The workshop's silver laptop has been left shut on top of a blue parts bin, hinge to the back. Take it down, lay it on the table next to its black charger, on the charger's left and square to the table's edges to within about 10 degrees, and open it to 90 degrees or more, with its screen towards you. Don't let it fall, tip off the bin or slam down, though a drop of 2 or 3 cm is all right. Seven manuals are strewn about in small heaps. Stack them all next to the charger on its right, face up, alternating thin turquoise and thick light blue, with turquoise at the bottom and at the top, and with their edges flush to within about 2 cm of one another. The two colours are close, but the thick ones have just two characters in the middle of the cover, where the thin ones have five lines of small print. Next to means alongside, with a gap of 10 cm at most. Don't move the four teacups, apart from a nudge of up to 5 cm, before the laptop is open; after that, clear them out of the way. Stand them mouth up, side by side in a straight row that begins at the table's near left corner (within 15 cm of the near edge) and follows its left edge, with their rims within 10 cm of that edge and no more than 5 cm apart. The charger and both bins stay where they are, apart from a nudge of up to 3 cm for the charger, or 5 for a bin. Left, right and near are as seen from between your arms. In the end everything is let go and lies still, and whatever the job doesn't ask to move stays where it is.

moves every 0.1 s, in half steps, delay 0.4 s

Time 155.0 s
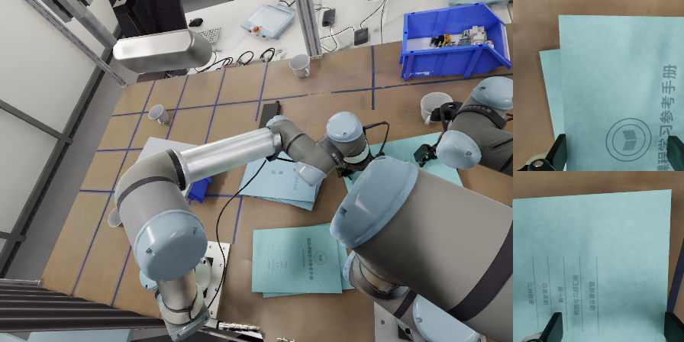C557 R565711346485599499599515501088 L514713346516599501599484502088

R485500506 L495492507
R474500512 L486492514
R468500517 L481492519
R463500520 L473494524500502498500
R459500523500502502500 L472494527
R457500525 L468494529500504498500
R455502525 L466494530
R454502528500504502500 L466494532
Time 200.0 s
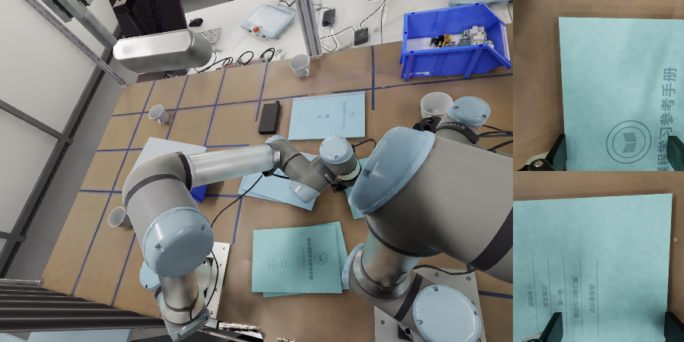C557 R558727347485599498598515513088 L508728341516599502598484513088

R493502497
R493502497
R493500497
R493498497 L502496500
R493496497 L502494500
R493484497 L502482500
R493474497 L502472500
R494456499 L504452499
R496440501 L506432501
R496428501 L506418501
R496420501 L506410501
R496428499 L506418499
R496438499 L506426499
R496456499 L506446499
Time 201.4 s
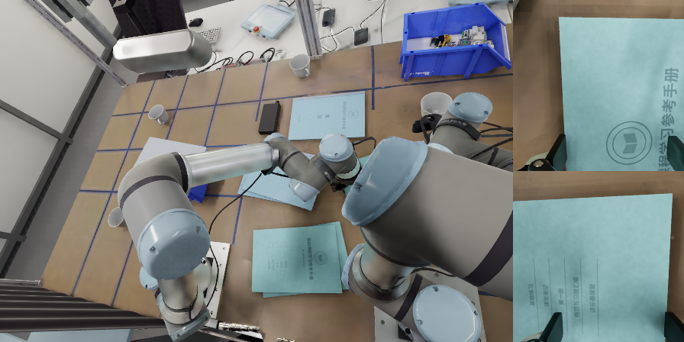C557 R558722347485599498598515513088 L507724341515599501598485513088

R496472499 L506462499
R496484499 L506474499
R496492499 L506482499
R496496501 L506486499
R496498501 L506488499
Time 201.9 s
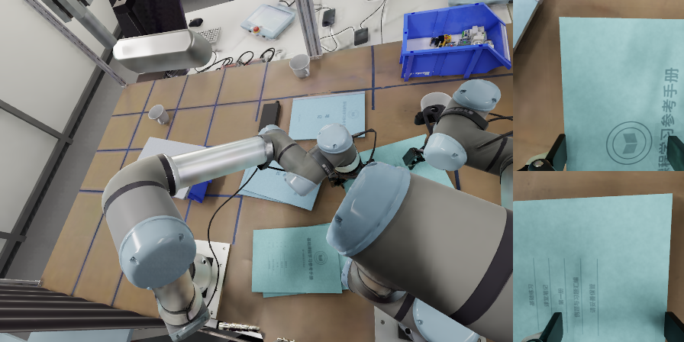C557 R558712347485599498598515513088 L507714341515599501598485513088

L506490499
L506490499
R489500508 L499490508502502500500
R482500515500502502500 L491490518
R478500518 L487490522502504498500
R473500522500504502500 L482490529
R470500525 L479490532502504498500
R468500527500504502500 L477492534
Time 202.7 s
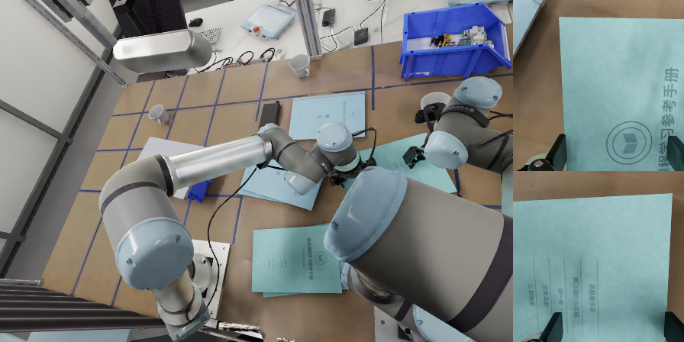C557 R558711348485599498598515513088 L507713341515599501598485513088

R468500529500504502500 L477490536502506498500
R466502530500504502500 L476492538
R466502530498506500500 L476492538
R470502527 L479492534
R468500527 L479492534500504498500
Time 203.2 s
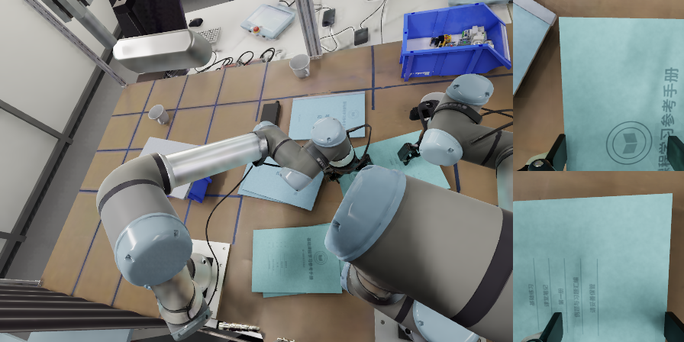C557 R555711351485599498598515511088 L504713346515599501598485511088

R468500527500504500500 L477490534
R466500528 L477490536500506498500
R466502530500504502500 L475490536
R464502530 L475492536
R465502532500504502500 L473492537502506498500
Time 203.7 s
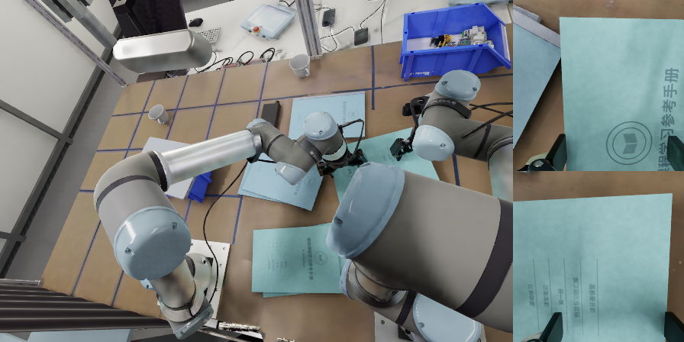C557 R550711355485599499598515508088 L500713351515599501598485509088

R465502532 L473492537
R468500527500504502500 L479492532
R470500527 L479492534
R470500529498504502500 L481492535500504498500
R470500531498504500500 L480492538
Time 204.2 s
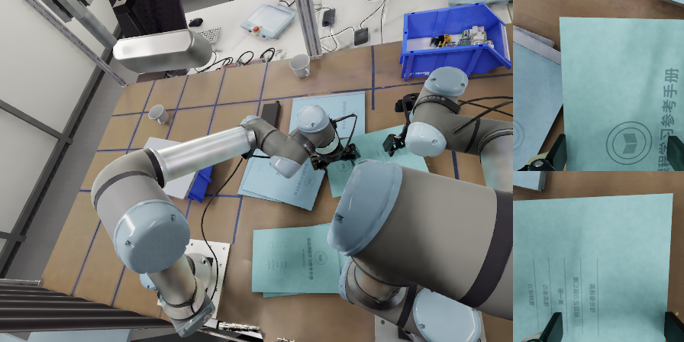C557 R546711360485599499599515507088 L495713357515599501599485507088

R468502531498504500500 L478492538500506498500
R469502533500504500500 L478492540
R469502533500504500500 L478492540
R469502533500504500500 L480492542502506498500
R474502528 L483492535
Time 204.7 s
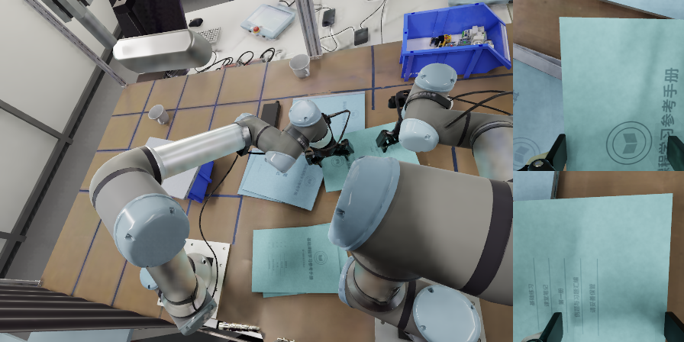C557 R542711364485599499599515505088 L491713362515599500599485505088

R474502528500504502500 L486494537
R476502530 L486494537
R475502534500504502500 L486496541500504500500
R475502536 L486498543
R476502538500504500500 L487498545500506500500
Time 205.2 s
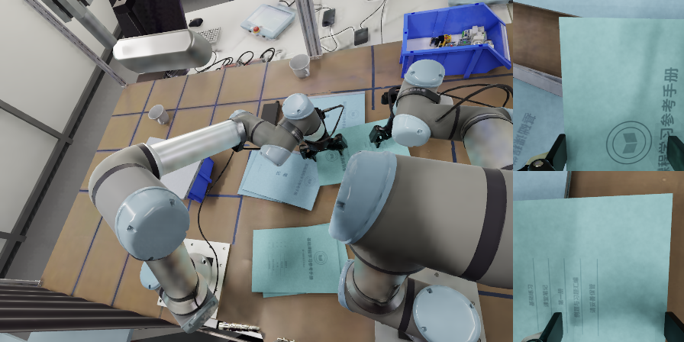C557 R538711369485599499599515502088 L487712368515599500599485502088

R476502538500504500500 L485498545
R476502538500506500500 L485498545
R479502532 L488496538
R479504532 L490496538502504498500
R479504532 L490496538
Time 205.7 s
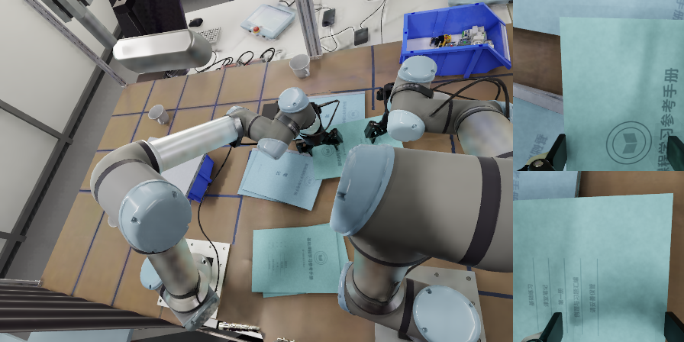C557 R535711374485599500599515500088 L484713374515599500599485501088

R477504536500504502500 L490498540500506498500
R477504536 L488498542
R478504538500504502500 L489498544
R476502538 L487498545500506498500
R476502540498504502500 L487498547
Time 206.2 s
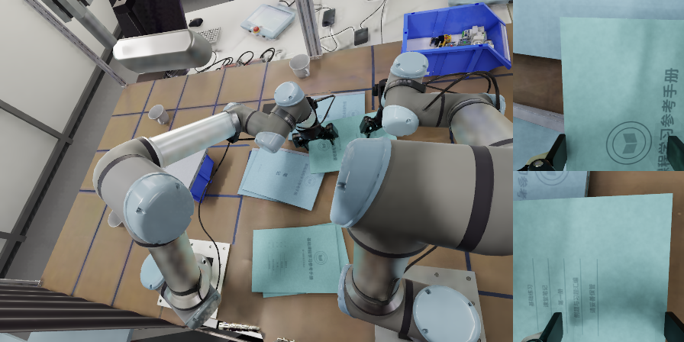C557 R533712379485599500599515498088 L482713380515599500599485499088

R479502534 L490498540
R479502534498504500500 L490498540502504500500
R479504534 L490498540502504500500
R477504536500504500500 L488498542
R475504536 L488498542500506500500
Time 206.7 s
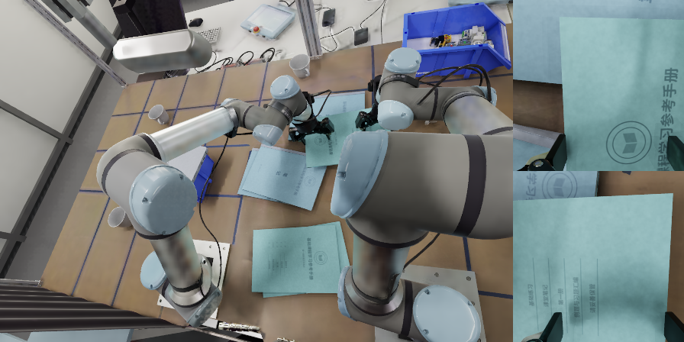C557 R530712385485599501599515496088 L479713387515599499599485496088

R475504536500504500500 L489498544
R476504538 L489498544
R476504538500504502500 L489498544500506498500
R479502532 L492498538
R479502532500504502500 L490498538
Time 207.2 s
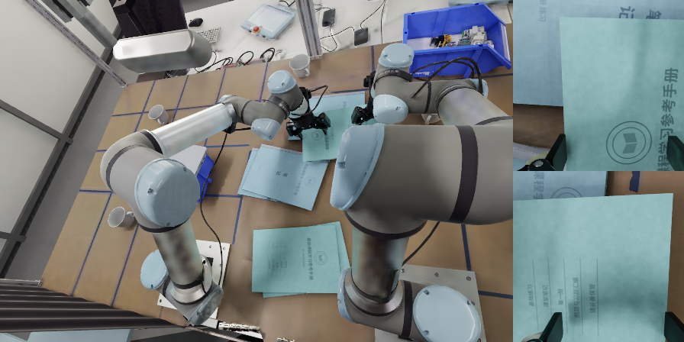C557 R528712390485599501599515494088 L477714393515599499599485494088

R477502534 L490498540
R477504536500504500500 L488498542502504498500
R476504538500504500500 L489498544
R476504538500506500500 L489498544500506498500
R476504538 L489498544
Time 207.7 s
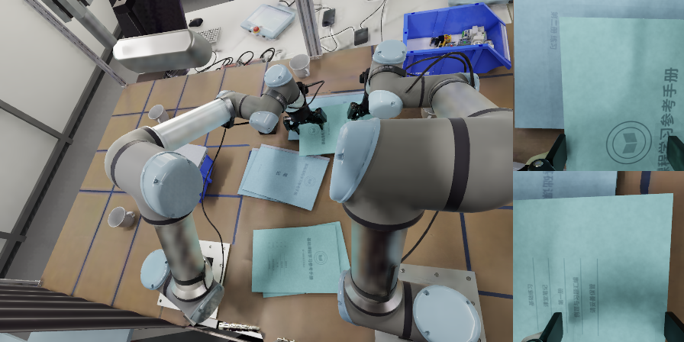C557 R525713396485599501599515492088 L474714400515599498599485492088

R476504538 L489498544500506500500
R479502532 L492498538
R479502532498504502500 L492498538
R477502532 L490498540500504500500
R477504534 L490498542500504498500
